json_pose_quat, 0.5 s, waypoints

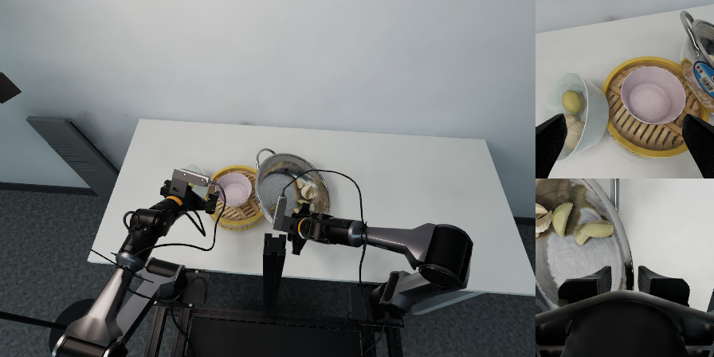R 174 -30 99, 33 24 -91, -94 15 -30, 29. L 220 240 217, 74 -21 -64, -27 -96 1, 98. Camera -188 26 981, 52 3 -86, 8 -100 1
{"right": {"position": [0.174, -0.030, 0.099], "rotation": [0.208, -0.652, 0.728, -0.022], "gripper": 0.029}, "left": {"position": [0.220, 0.240, 0.217], "rotation": [0.059, 0.898, -0.120, 0.419], "gripper": 0.098}}

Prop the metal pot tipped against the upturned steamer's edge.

{"right": {"position": [0.171, -0.079, 0.162], "rotation": [0.242, -0.563, 0.790, -0.008], "gripper": 0.051}, "left": {"gripper": 0.099}}
